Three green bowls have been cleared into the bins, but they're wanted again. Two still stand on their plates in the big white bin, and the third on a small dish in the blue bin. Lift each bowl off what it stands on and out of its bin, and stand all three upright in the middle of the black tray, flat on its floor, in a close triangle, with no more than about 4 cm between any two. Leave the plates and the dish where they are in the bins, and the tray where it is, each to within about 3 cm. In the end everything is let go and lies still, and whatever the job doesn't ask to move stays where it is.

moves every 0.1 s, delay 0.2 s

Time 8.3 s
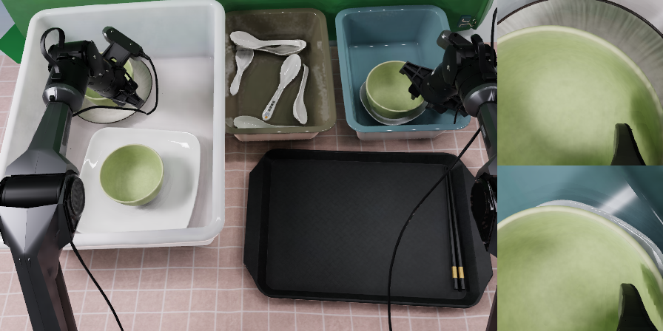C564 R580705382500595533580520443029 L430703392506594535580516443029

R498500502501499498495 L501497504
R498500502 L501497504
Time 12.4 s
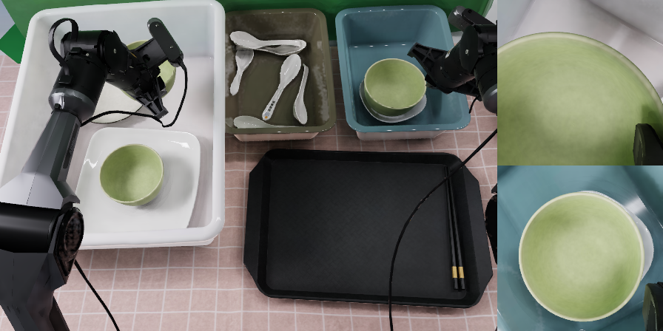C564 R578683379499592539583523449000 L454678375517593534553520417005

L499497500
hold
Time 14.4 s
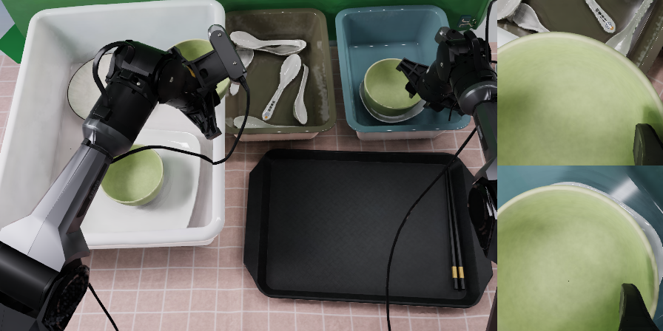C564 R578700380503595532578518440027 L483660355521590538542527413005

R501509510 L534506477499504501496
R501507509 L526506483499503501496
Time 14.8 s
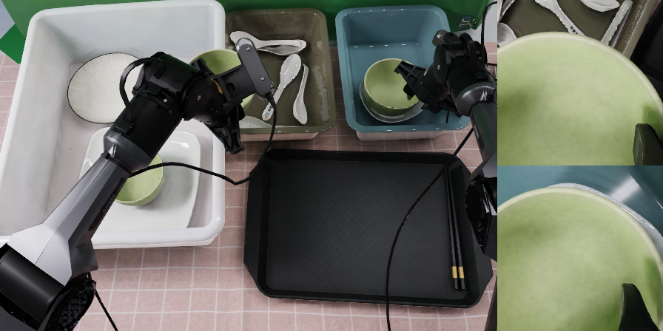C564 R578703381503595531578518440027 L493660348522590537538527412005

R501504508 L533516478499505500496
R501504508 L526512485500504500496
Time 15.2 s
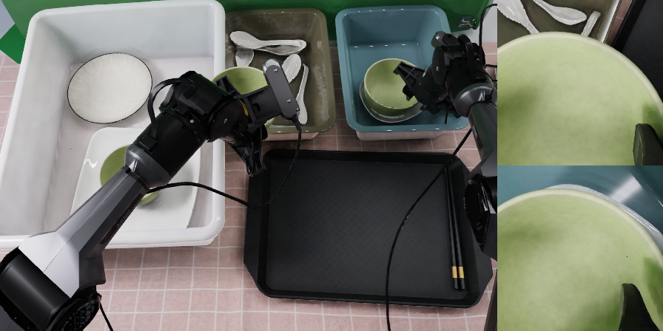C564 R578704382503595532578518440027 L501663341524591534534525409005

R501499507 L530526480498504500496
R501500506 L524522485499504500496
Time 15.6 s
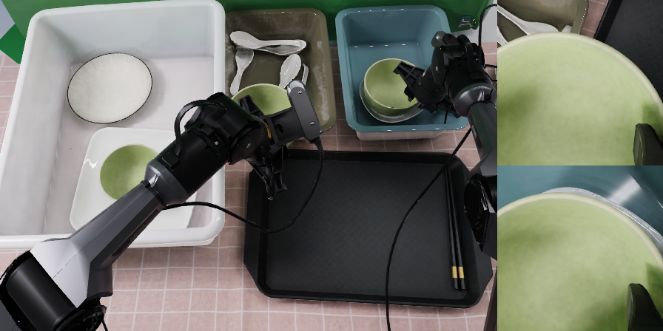C564 R578704382503595532577518439019 L507667335525591532531524408005

R500500503501500500494 L529535482498505500496
R501501501500500500495 L522529486498504500496
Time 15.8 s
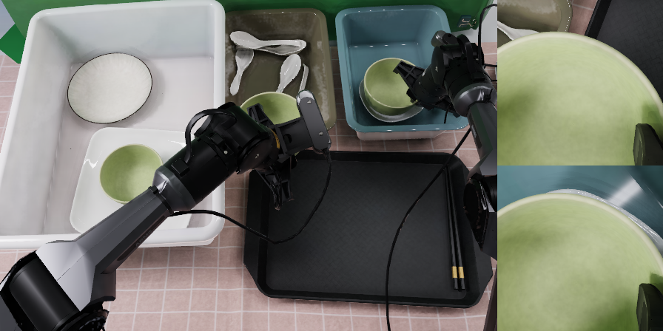C564 R578704383503594533577518439007 L510669333526591531529523407005

R501501501500500500495 L522529486498504500496
L523531484498504500496
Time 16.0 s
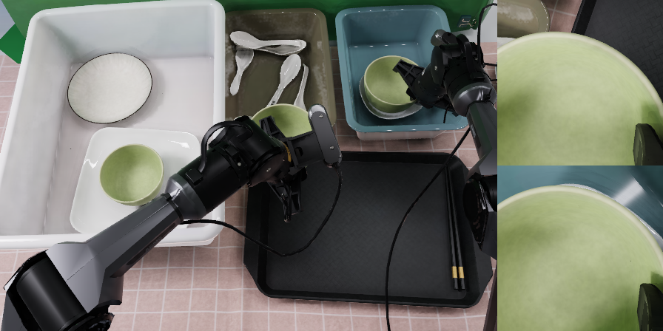C564 R578704383503594533577519439006 L515674329527592529526522406005

L527536480498505500496
L521530485498504500496
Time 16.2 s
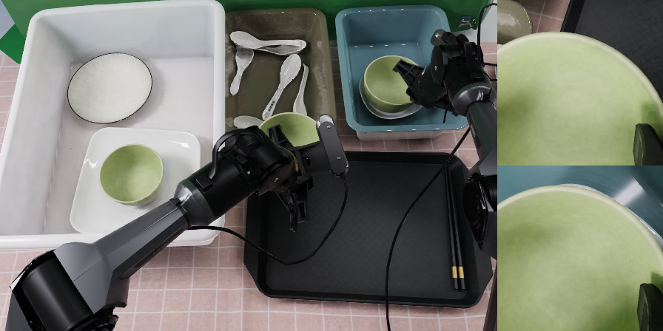C564 R578704384503594533577519439006 L518677327528592528524522405005

L520531485499504500496
L521533483499504500496
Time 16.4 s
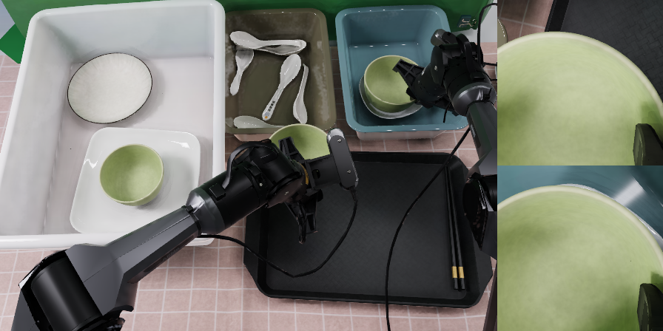C564 R578704384503594533577519439006 L521682323529592526521521404005

L523537480498505500496
L518531484499504500496
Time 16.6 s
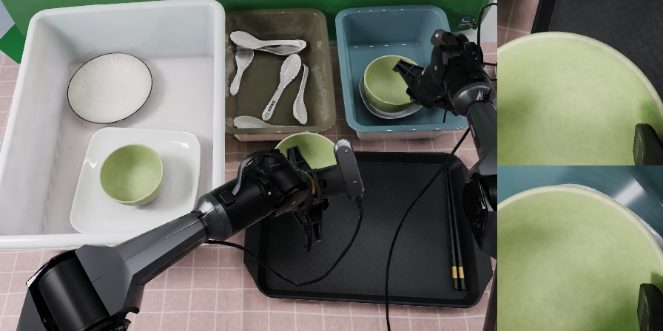C564 R578704384503594533577519439006 L524685321530592525519520404005

L512530489
L509529492499501500496
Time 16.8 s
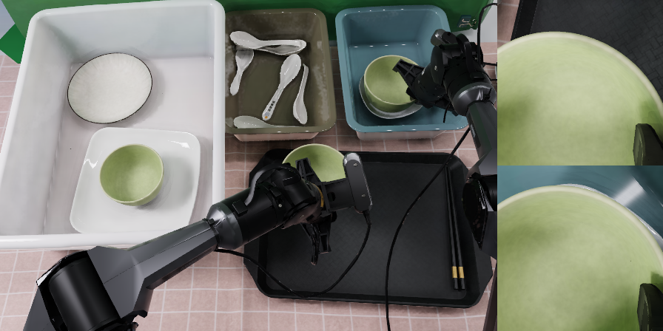C564 R578704384503594533577519439006 L527690317530592524516519403005

L507530494
L506528494499502501496
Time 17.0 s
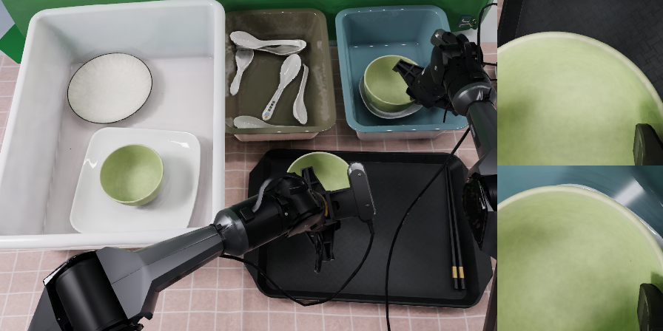C564 R578704384503594533577519439006 L528693316531592524516519403005

L505523494
L503520496
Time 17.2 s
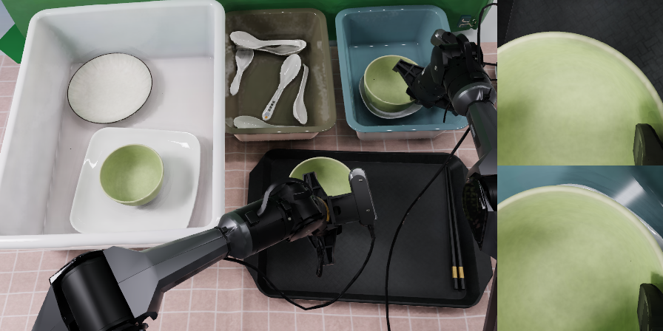C564 R578704384503594533577519439006 L529696316531592523516519403005

L502519497
L502519498
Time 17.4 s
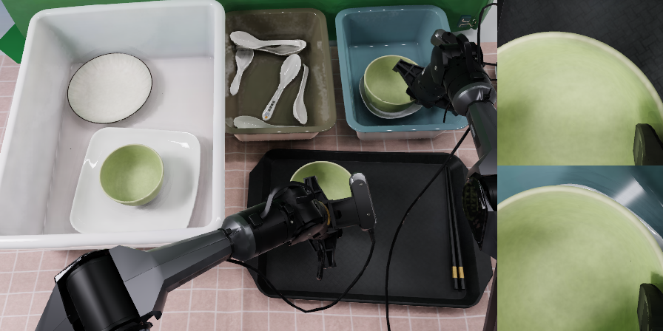C564 R578704384503594533577519439006 L529698315531592523515519403005

L501519498
L501519498
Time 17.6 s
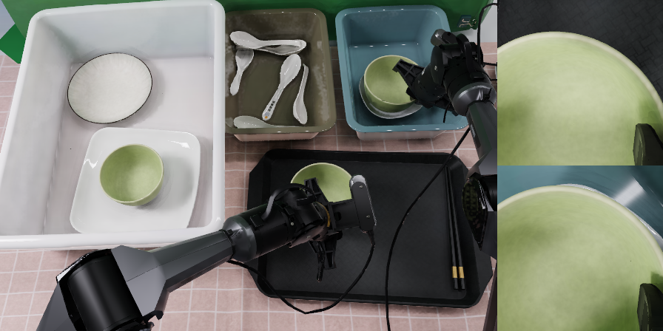C564 R578704384503594533577519439006 L529699315531592523515519403005

L501518498
L501515498
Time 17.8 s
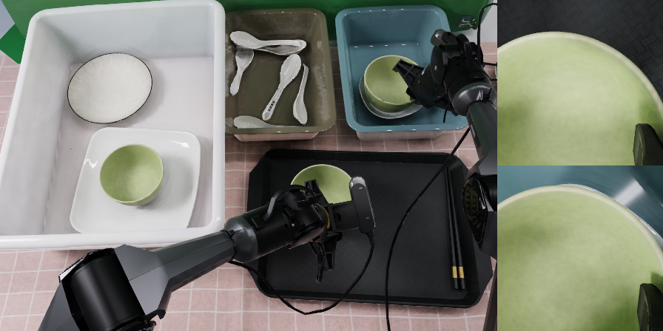C564 R578704384503594533577519439006 L529701315531592523515519403005

L501513498
L500511498
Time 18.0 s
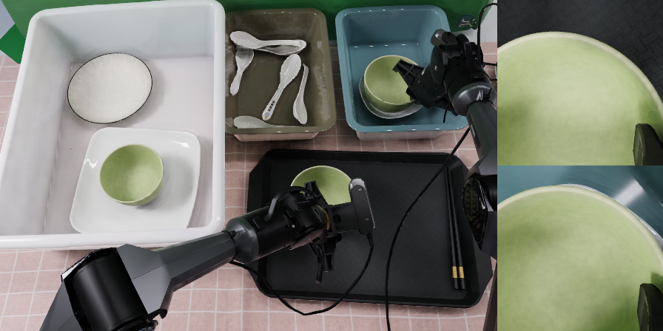C564 R578704384503594533577519439006 L529702315531592523515519403005

L500510497
L500510497
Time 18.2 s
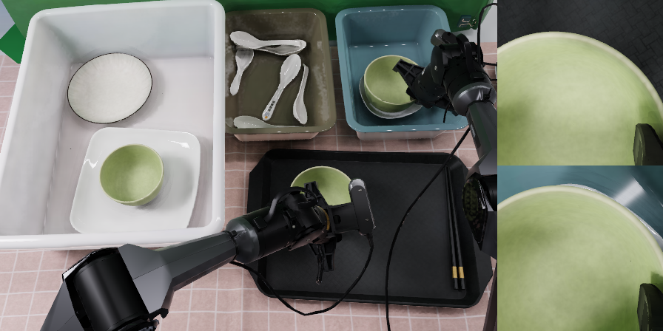C564 R578704384503594533577519439006 L529703315532592523515519403005

L500510498
L501508498
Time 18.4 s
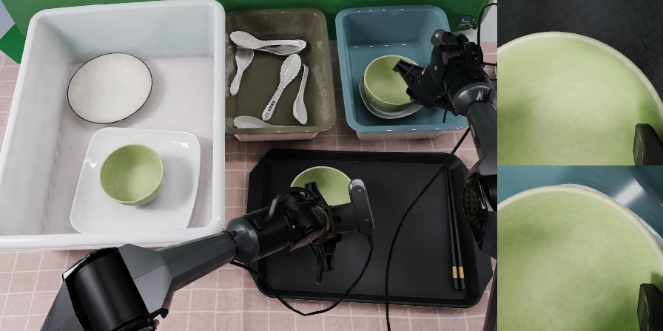C564 R578704384503594533577519439006 L529703315531592523515519403005

L501505498
L500502499
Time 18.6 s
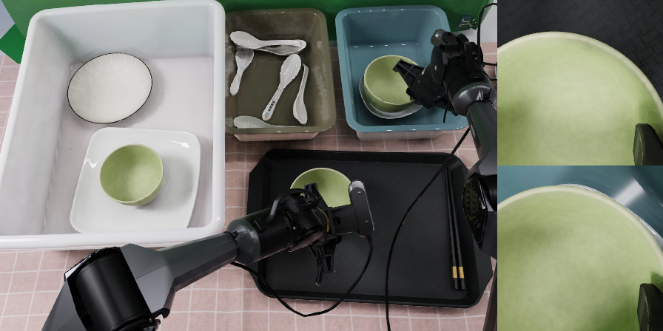C564 R578704384503594533577519439006 L529705315531592522515519403005

hold
hold
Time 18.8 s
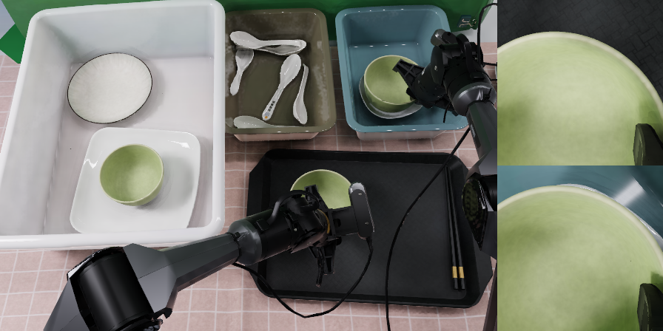C564 R578704384503594533577519439006 L529705314531593522515518403005

hold
hold
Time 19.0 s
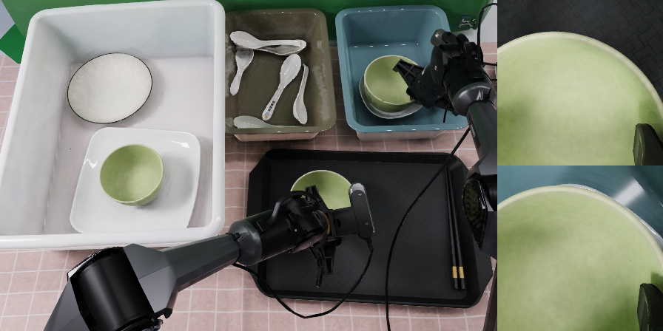C564 R578704384503594533577519439006 L529705314531593522515518403005

R501489499 L500501500
R501478499 L500503500
R500466495 L500503500500500500524
R498454491502498501495 L500502500500500500524
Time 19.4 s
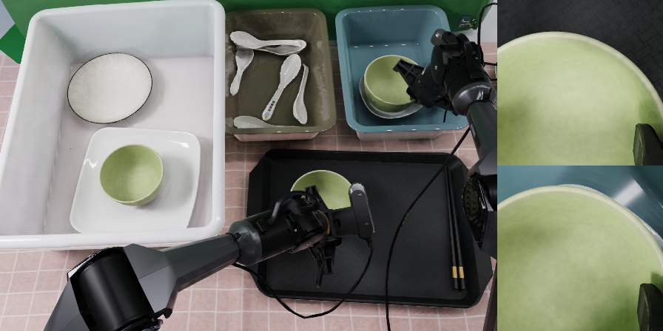C564 R578704383504595532577518439006 L529705314531592522515519403005

R495452492504497501495 L499502500500500500516
R494448487505496502495 L498501499
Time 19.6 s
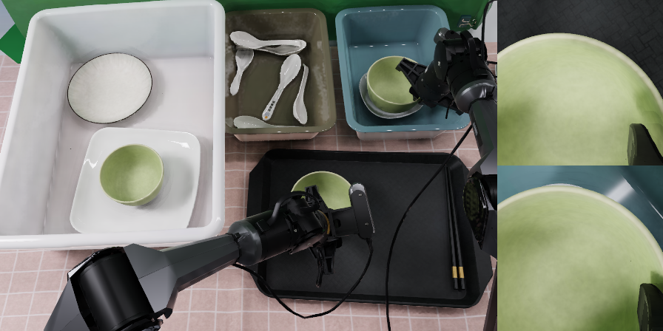C564 R579701381504596529577516438006 L530705315532592523515519403027

R492448480506495503495 L497499498
R492452477505494503495 L497497498
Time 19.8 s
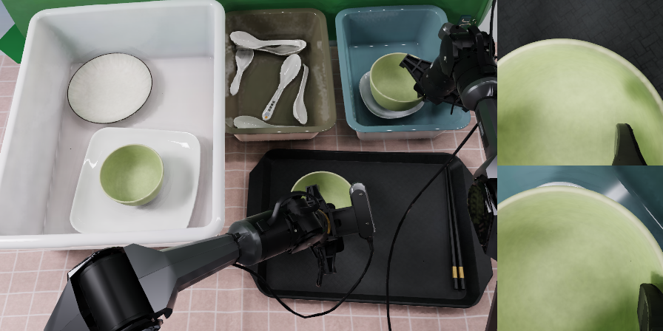C564 R579695380504595531578517440006 L530705315532592523515519403028

R491459470504494503495 L495488496
R491464465504493503495 L492478495499499502500
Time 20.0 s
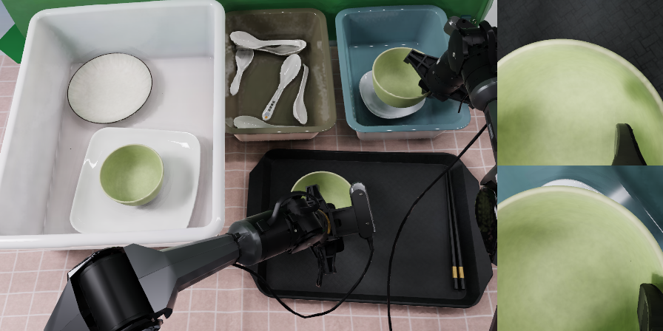C564 R579688377502594533580519442006 L530705315532592523515519403028

R491469465503494503495 L491474494
R492475466504494503495 L484471489498495502500
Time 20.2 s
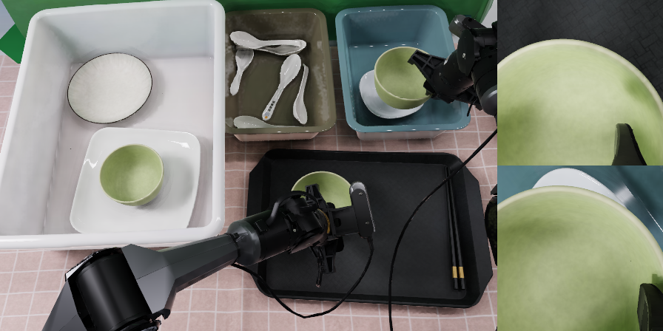C564 R578685373500594533581519444006 L530703315532592523515520403028

R492479466505494502495 L477470485498492502500
R492483465504493502495 L471470482497489503500
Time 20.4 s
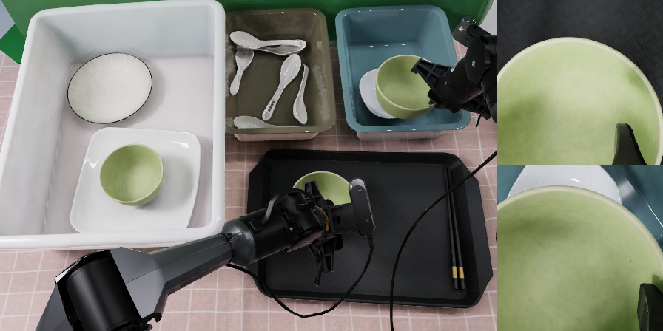C564 R578681365498595532583520447006 L528697314532592524516520403028

R492485476504495502495 L476481486497491504500
R492491477504495502495 L472484488497489504500
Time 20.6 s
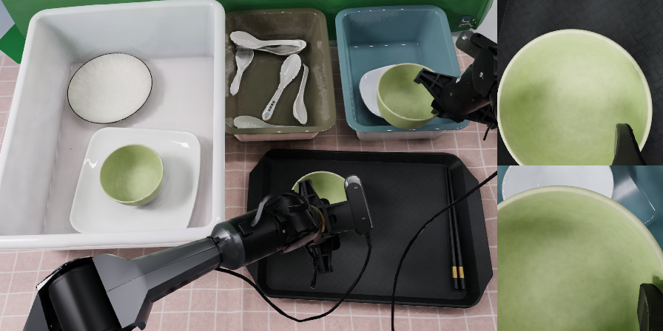C564 R577680358497595532584520450006 L525691312531592525521519404028

R492496473505495502495 L466484489498487504500
R492500468504494501495 L460481489498485504500
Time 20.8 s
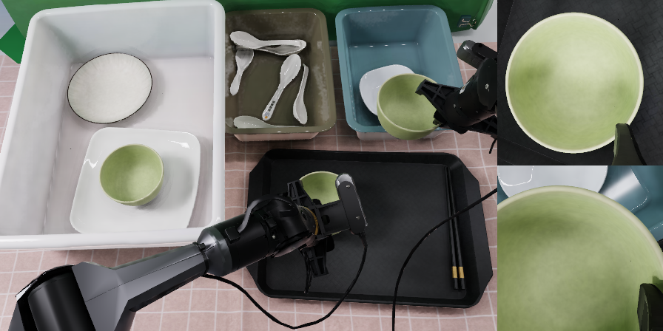C564 R577680355495595532585521452006 L522688310529592526526519405028

R493497477504495501495 L468486492498488504500
R493502481504495501495 L468486497498489503500
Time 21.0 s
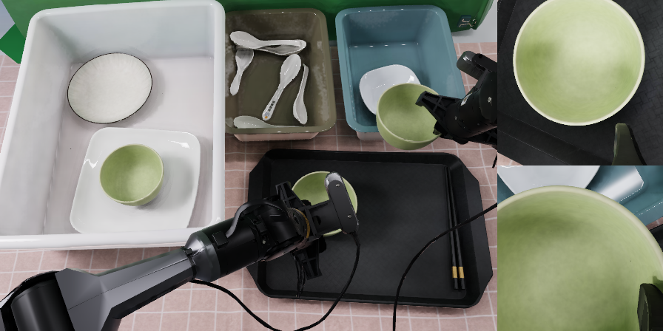C564 R576681349494595532587521455006 L516684309526592528533519408028

R492508481504495501495 L464485502497488503500
R492514478503495500495 L458482505497486503500
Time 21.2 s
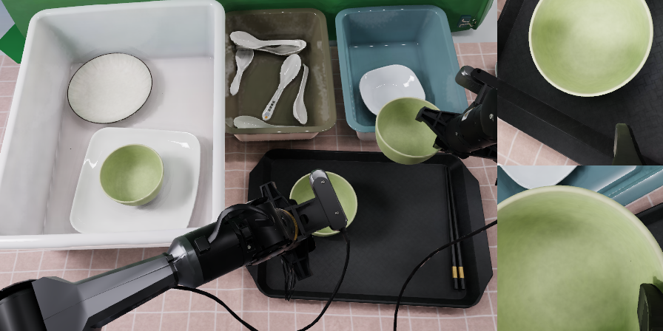C564 R576683345494595532588520457006 L513681308524593529538519409028

R493509484503497501495 L465487505497488503500
R492510487504497500495 L465489506497489503500
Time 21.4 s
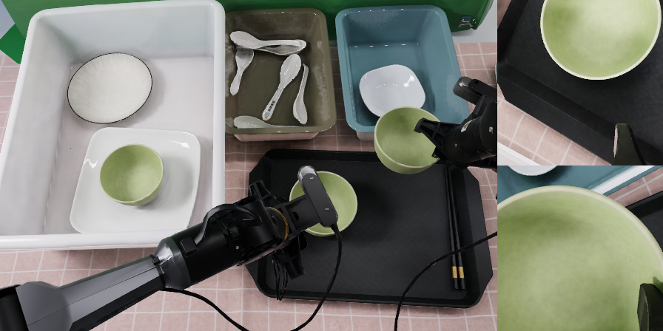C564 R576687341493595531589520459006 L507677310522593531544519412028

R491514488504496500495 L463489509497489503500
R490520486504495500495 L458486511496488503500
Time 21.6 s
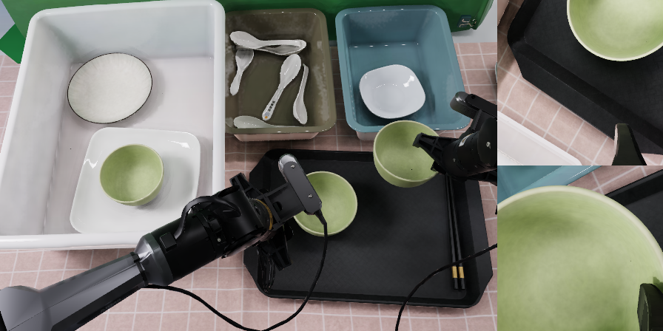C564 R576690338494595530589519459006 L503675311519593531548519414028

R490514490503496500495 L467490508496490503500
R491512494504497501495 L467491508496490503500
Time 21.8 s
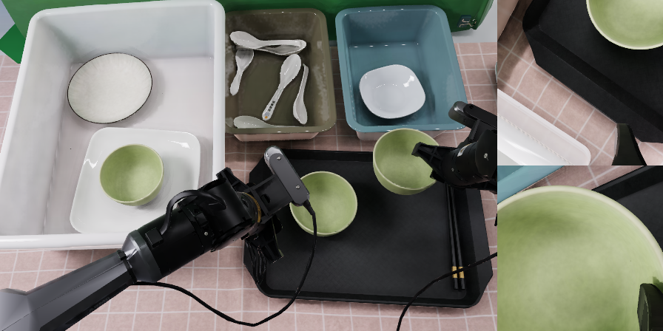C564 R576694335494595530590518461006 L496672314516593532554519418028

R492511498504498501495 L465492509496490502500
R492515499504498501495 L459491511496488501500
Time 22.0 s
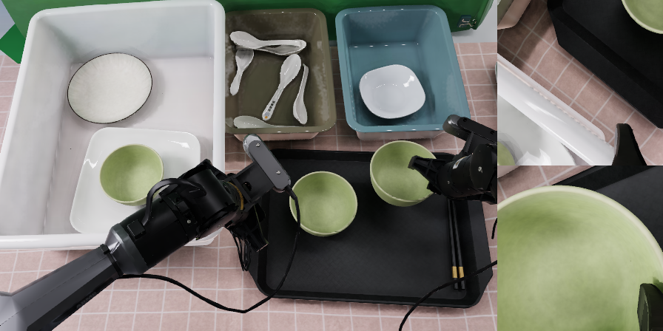C564 R575698333494595530591518462006 L492671316513594532558519421028

R492511500503499501495 L468493507497491501500
R493510501503499501495 L469498507497490501500
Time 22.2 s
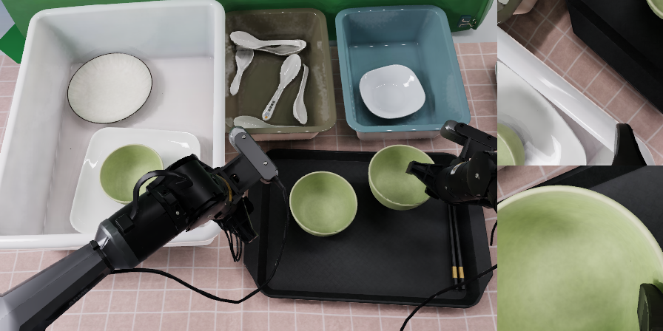C564 R575700333494595531591518463006 L485669319511594532563519425028

R493510502503499501495 L466504508497489501500
R493511502503499501495 L459508510496487502500
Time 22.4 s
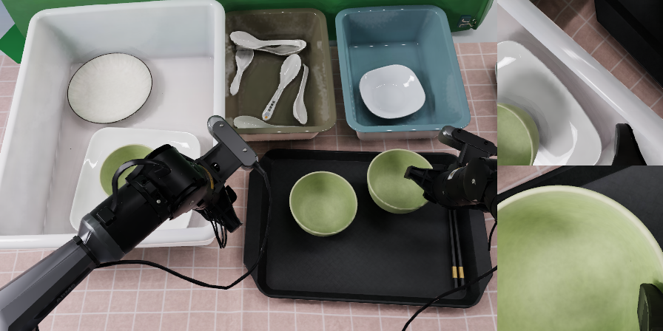C564 R575703332494595531591518463006 L481668321509594533567519428028

R493508502 L468508506496490502500
R493502502 L471512507497490501500
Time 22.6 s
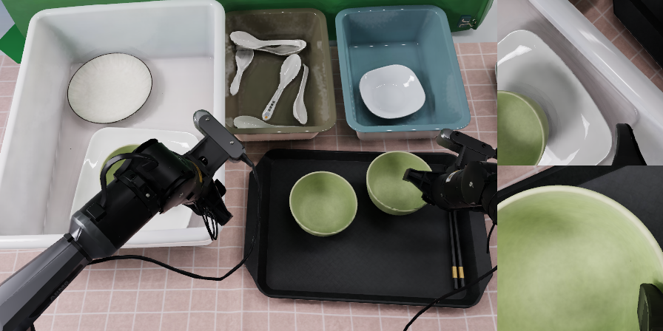C564 R575706332494595532591518464006 L474669324506594533572519434028

R493500500 L470518508497489501500
R494500498 L467521511497489501500
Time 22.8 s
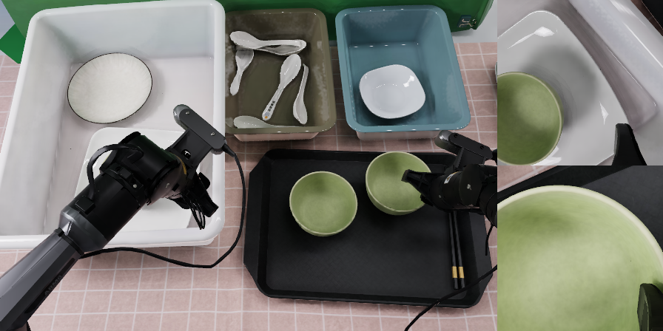C564 R575706333494594533591518464006 L471670326504595532575519437028

R494500498 L474517509498491501500
R494500498 L479516507498492501500
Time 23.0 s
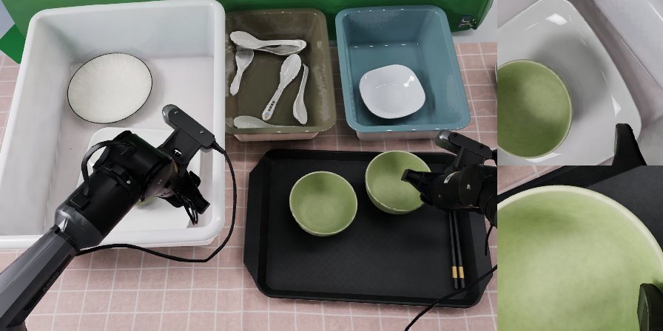C564 R575706333494594534591519464006 L464673328500595531579519442028

R494500498 L482517506498493501500
R496500498 L483518506498493501500
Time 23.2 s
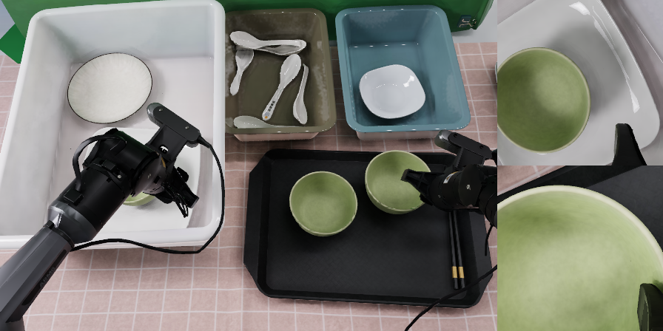C564 R575706333494594534591519464006 L461674329499595532582519445028

R497500498 L485517506498494501500
R499500498 L487515504498495501500
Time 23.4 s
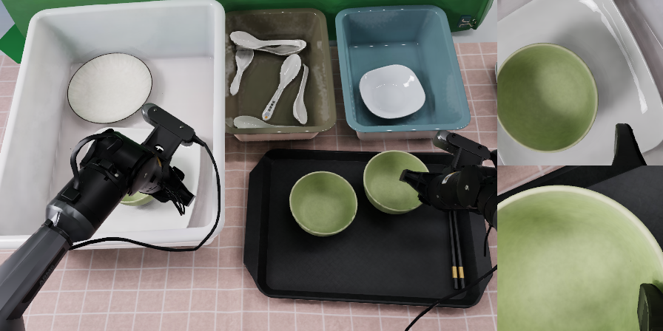C564 R574706333493594534591519464006 L458677331498595532584519449028

L489513503497496501500
L490512502497496501500
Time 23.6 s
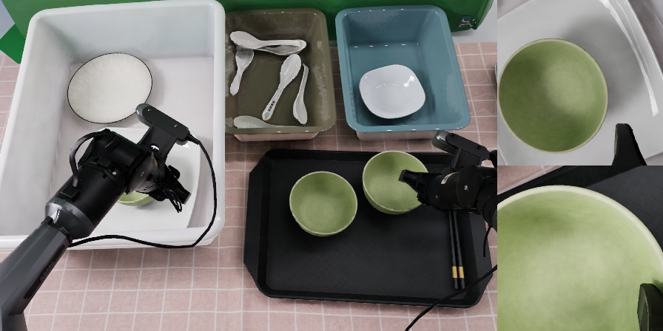C564 R573706333493594534591520464006 L456678332497595532585519451028

L491511502497497501500
L491511501498497501500
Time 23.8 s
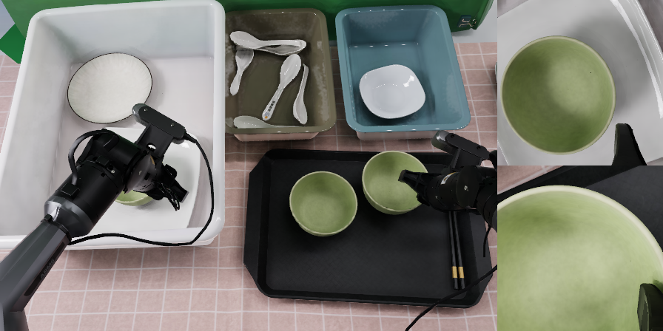C564 R573706333493594534591520464006 L455679333497595531586519452028

L491511501498497501500
L493510500497497501500
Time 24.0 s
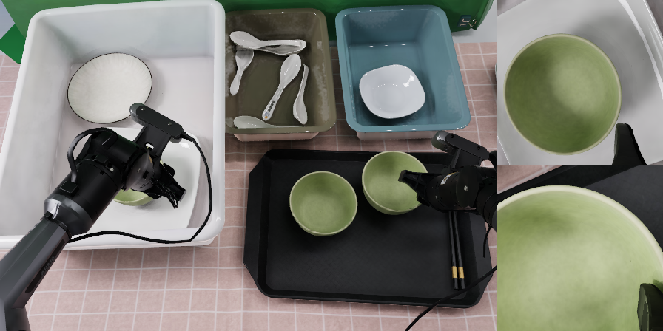C564 R573706333493594534591520464006 L454680333496595531586519453028

L495508500497498501500
L497507499497498501500
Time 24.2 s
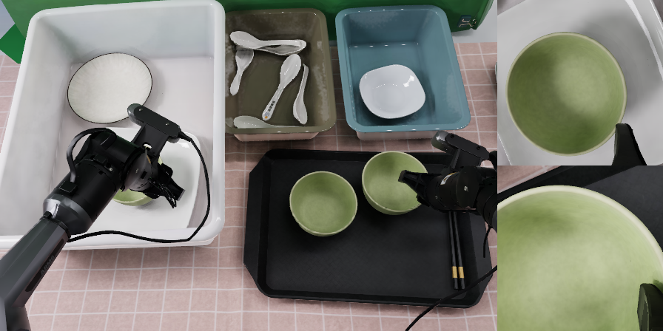C564 R573706333493594534591520465006 L453681334496595531587519454028

L497506498
L497505498
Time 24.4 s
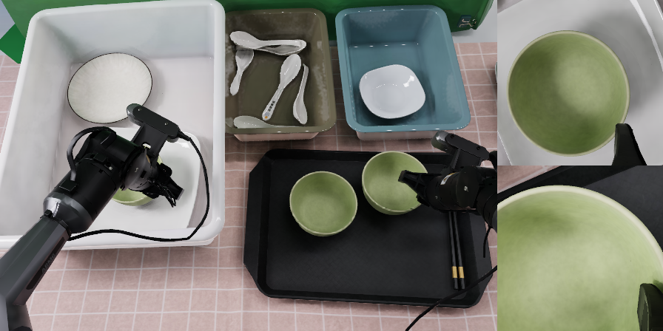C564 R573706333493594534591520465006 L453681334495595531587519454028

L497505498
L498505498
